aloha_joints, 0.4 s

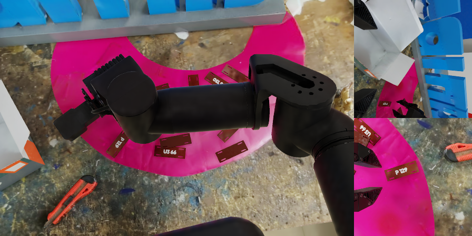R joints -69 -5 90 -89 17 55 81, 396 94 49, -1 4 -100, 87 49 1, 38. L joints 27 25 76 -151 9 73 -87, 262 446 297, 75 -31 -58, -38 -93 1, 103. Camera 148 -23 850, 29 -1 -96, -14 -99 -4
[0.469, 0.438, 1.329, -2.633, 0.155, 1.275, -1.511, 1.00, -1.207, -0.085, 1.573, -1.556, 0.294, 0.952, 1.408, 0.37]

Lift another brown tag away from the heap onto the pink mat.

[0.469, 0.438, 1.329, -2.633, 0.155, 1.275, -1.511, 1.00, -1.205, -0.082, 1.573, -1.558, 0.294, 0.956, 1.408, 0.39]
